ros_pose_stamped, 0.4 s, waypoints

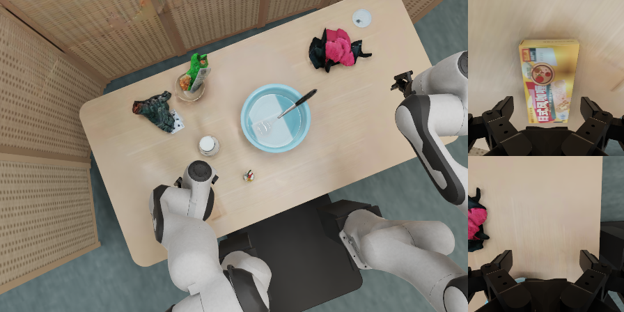R 393 -393 321, 0 -1 -100, -100 0 0, 85. L 321 333 62, -19 28 -94, -83 -56 0, 85. Camera 325 154 1329, 7 -2 -100, -32 -95 -1
right_pose: {position: {x: 0.3932, y: -0.3929, z: 0.3215}, orientation: {x: 0.706, y: -0.709, z: 0.003, w: 0.005}}
right_gripper: {position: 0.0849}
left_pose: {position: {x: 0.3207, y: 0.3330, z: 0.0621}, orientation: {x: -0.871, y: 0.460, z: 0.153, w: 0.080}}
left_gripper: {position: 0.0848}

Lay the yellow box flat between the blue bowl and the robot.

right_pose: {position: {x: 0.3932, y: -0.3929, z: 0.3216}, orientation: {x: 0.706, y: -0.709, z: 0.003, w: 0.005}}
left_pose: {position: {x: 0.3128, y: 0.3408, z: 0.0288}, orientation: {x: -0.873, y: 0.457, z: 0.153, w: 0.080}}
left_gripper: {position: 0.0847}
